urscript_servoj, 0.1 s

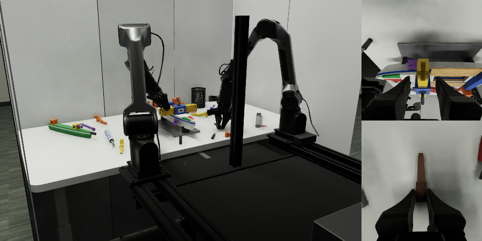R joints 33 105 -40 -31 22 75, 269 -179 17, 25 -4 -97, -23 -97 -2, 17. L joints -19 110 -74 -39 52 -87, 341 63 120, 0 -54 -84, 100 0 0, 41. Camera -816 626 453, 84 -46 -29, -49 -87 -1
servoj([0.5761, 1.8390, -0.6977, -0.5488, 0.3757, 1.3009]) # right
rq_move(212) # right
servoj([-0.3238, 1.9145, -1.2910, -0.6780, 0.9098, -1.5162]) # left
rq_move(150) # left

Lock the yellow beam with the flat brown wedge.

servoj([0.6011, 1.6979, -0.8028, -0.3670, 0.6121, 1.1035]) # right
rq_move(255) # right
servoj([-0.2717, 1.8850, -1.3184, -0.7419, 1.0024, -1.5745]) # left
rq_move(149) # left
